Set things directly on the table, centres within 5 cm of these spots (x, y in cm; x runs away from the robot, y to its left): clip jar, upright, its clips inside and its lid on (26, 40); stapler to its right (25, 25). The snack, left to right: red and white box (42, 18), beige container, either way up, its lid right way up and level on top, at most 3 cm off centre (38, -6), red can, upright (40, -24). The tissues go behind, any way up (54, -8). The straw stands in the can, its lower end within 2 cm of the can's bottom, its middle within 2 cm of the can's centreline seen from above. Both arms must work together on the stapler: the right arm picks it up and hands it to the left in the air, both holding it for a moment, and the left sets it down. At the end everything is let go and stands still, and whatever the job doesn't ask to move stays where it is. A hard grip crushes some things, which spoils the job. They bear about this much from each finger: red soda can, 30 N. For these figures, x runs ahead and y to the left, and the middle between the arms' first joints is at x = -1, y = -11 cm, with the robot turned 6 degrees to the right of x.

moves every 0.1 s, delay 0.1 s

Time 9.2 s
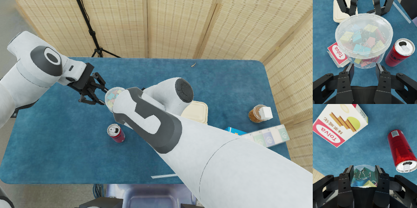C566 R474667321447582520469503405041e545553222 L448662329555582486471504405041e433552235

R452476475497490502500 L491490458496492500500
R450480475496490502500 L489494458496492500500
R445482473496488502500 L485497457496490500500
R451484477497490502500 L491498463496492500500
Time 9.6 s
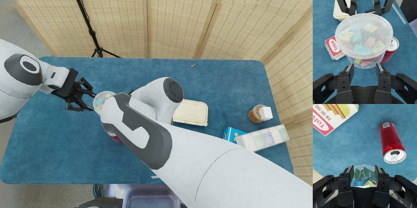C566 R465663316446582515477503403041e544552219 L439659321556582491479503402041e431549226

R448489477497490502500 L489501463497492500500
R447494476496489501500 L488504463497491500500
R443498475496488501500 L484508461497490500500
R449498479496490501500 L491507467498492501500
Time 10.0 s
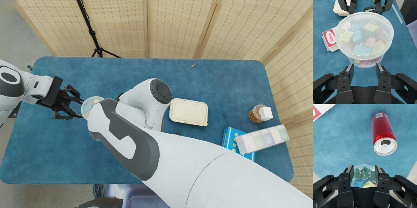C566 R456662310444582511485503401041e542553219 L429659314558582495488502401041e428548220

R448502478496490501500 L490510468498492501500
R447505478497489501500 L490512468499492501500
R444507476497488501500 L487515467499491500500
R450505479497490501500 L493513471499493500500
